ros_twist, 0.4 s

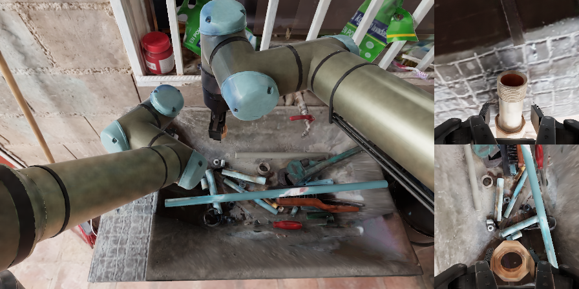R 473 -19 334, 0 0 -100, -98 19 0, 46. L 523 247 170, 13 48 -87, -97 26 0, 56. Camera 78 2 892, 53 -2 -85, -2 -100 2

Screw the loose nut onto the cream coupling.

right_twist: {linear: {x: 0.000, y: 0.000, z: 0.000}, angular: {x: 0.00, y: 0.00, z: 0.00}}
right_gripper: {position: 0.005}
left_twist: {linear: {x: -0.001, y: 0.001, z: -0.009}, angular: {x: 0.00, y: 0.00, z: 0.00}}
left_gripper: {position: 0.056}
